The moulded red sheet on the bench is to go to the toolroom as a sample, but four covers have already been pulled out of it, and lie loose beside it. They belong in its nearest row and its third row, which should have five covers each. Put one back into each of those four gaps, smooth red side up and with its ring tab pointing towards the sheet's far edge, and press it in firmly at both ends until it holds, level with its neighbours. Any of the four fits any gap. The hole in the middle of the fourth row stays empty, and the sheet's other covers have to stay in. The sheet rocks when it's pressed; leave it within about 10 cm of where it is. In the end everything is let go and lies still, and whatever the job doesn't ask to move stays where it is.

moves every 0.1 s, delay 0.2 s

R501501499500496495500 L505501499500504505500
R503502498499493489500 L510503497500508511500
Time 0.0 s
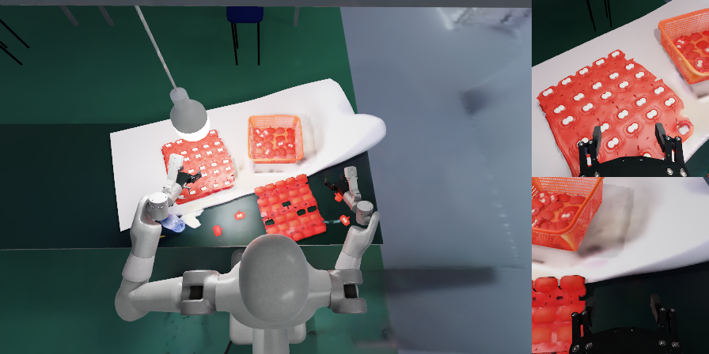C570 R587782353477558578596500528071e583776231 L424753350517561578597502477071e389737230

R506506495498485479500 L521505493500518522500e478439506
R508508493498478472500 L530508490499525530500e476410515
R511510491497475468500 L531514485498529534500
R512511490496473467500 L529512483498531535500
R512511490496470467500 L533510483499533532500
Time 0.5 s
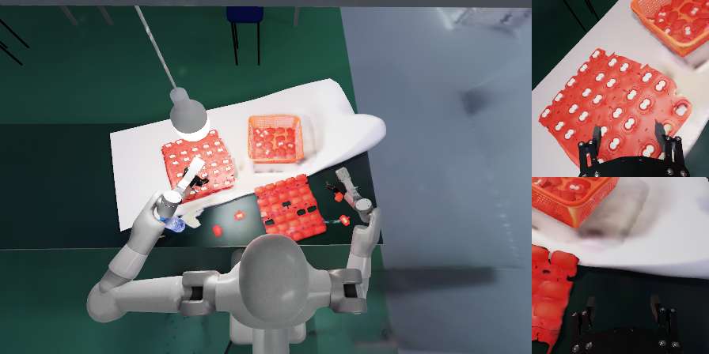C570 R589783351478564573582471550071e597770229 L433756348517568571581532450071e383718234

R512511491496469468500 L535511482499536532500
R512511491496469470500 L532516477498539533500
R512511492496468471500e542451508 L530517474497541533500
R512511492495466472500e539448512 L524520471497541530500
R514510492495465472500 L519520472497539526500
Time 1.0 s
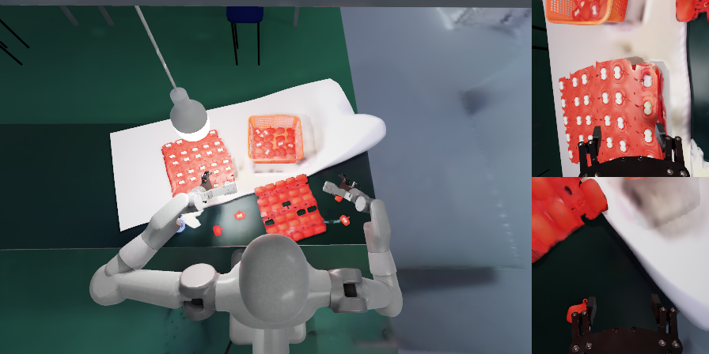C570 R593788347481578559519443580071e619753231 L447764339513581558513556419071e384718244

R513509494495465474500 L512522471496539524500
R511509495495465476500 L510523471495540523500
R511507496496464478500e511475519 L505524471495539521500
R511507497495463480500e506483519 L503524470495540519500e500494503
R511507498495462481500 L498524470495541518500e498492500
